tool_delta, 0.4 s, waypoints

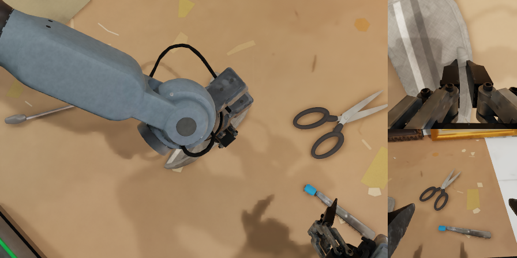R 246 720 85, 36 57 74, 89 3 -46, 101. L 62 941 282, 26 94 22, 63 0 -77, 9. Camera 960, 0 96 28, 100 0 0

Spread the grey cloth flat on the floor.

L507489470498501485491
